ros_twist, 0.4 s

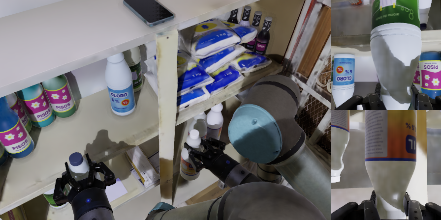R 456 60 -83, 98 17 -7, -17 98 0, 43. L 457 419 95, 98 -12 -18, 12 99 0, 48. Camera 20 443 712, 57 -36 -74, -54 -84 0

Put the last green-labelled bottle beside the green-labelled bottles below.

right_twist: {linear: {x: 0.018, y: -0.014, z: -0.015}, angular: {x: -0.01, y: 0.01, z: -0.05}}
right_gripper: {position: 0.004}
left_twist: {linear: {x: 0.003, y: 0.022, z: -0.055}, angular: {x: 0.01, y: -0.02, z: 0.03}}
left_gripper: {position: 0.008}
